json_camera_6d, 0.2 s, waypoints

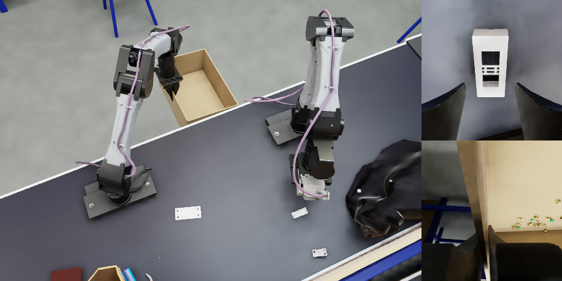R -142 -163 1399, -3 56 83, 91 -32 25, 5. L 287 104 1166, -1 70 72, -100 -4 2, 60. Camera 1118, 0 -46 -89
{"right": {"position": [-0.142, -0.163, 1.399], "rotation": [-0.403, -0.767, 0.500, 0.915, -0.318, 0.249], "gripper": 0.005}, "left": {"position": [0.287, 0.104, 1.166], "rotation": [-0.046, 0.716, -0.696, -0.999, -0.040, 0.025], "gripper": 0.060}}

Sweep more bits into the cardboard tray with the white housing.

{"right": {"position": [-0.156, -0.217, 1.312], "rotation": [-0.385, -0.813, 0.438, 0.923, -0.330, 0.199], "gripper": 0.000}, "left": {"position": [0.298, 0.081, 1.098], "rotation": [-0.009, 0.663, -0.749, -1.000, -0.003, 0.009], "gripper": 0.060}}
